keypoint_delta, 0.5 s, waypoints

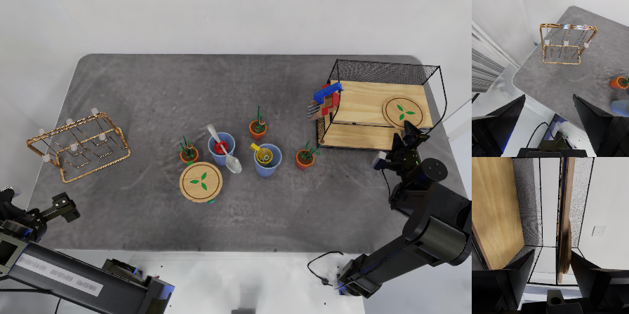R 492 742 420, 8 10 99, 0 -100 10, 60. L -436 636 144, -29 82 49, 87 0 50, 90. Camera 887, -1 91 41, 100 1 0

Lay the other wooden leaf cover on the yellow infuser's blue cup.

R498495487497505499500506502 L500500500504500502496500498
